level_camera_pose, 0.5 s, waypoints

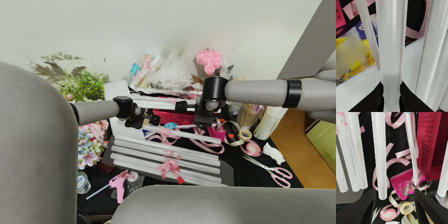R 132 478 416, 2 97 25, 17 -25 95, 49. L -149 566 462, -3 98 20, -19 19 -96, 17. Base. Camera 671, -1 71 70, 100 1 0
R533620354502597525517475595049 L463642365497598520481519404017 B500500500

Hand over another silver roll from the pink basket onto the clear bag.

R538616352502597525517475595050 L462650363495598521480520404000
